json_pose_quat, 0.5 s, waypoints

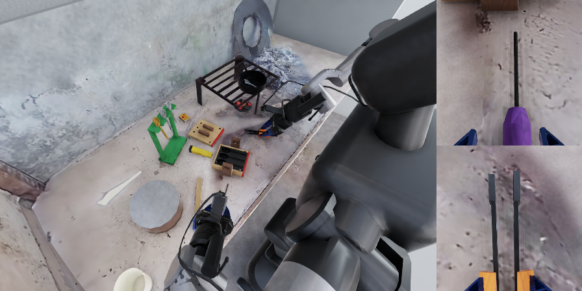R 336 -183 38, 47 34 -82, 59 -81 0, 26. L 248 220 49, 35 -67 -66, -89 -46 -2, 41. Camera 106 382 750, 38 -43 -82, -74 -67 0
{"right": {"position": [0.336, -0.183, 0.038], "rotation": [0.092, -0.906, -0.294, -0.289], "gripper": 0.026}, "left": {"position": [0.248, 0.220, 0.049], "rotation": [0.210, 0.774, -0.478, 0.358], "gripper": 0.041}}

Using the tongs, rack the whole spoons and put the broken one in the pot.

{"right": {"position": [0.336, -0.182, 0.023], "rotation": [0.092, -0.906, -0.294, -0.290], "gripper": 0.022}, "left": {"position": [0.249, 0.252, 0.051], "rotation": [0.217, 0.775, -0.435, 0.405], "gripper": 0.042}}
